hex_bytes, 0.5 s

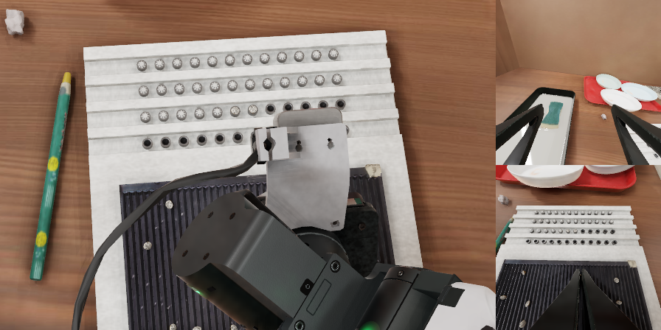R 75 691 211, -8 72 69, 99 0 11, 5. L -254 552 242, -3 9 100, 99 -11 4, 95. Camera 730, 7 94 33, 100 -7 0

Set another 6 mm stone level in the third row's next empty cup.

8C88047B588F66175AFDD800800800800800800000
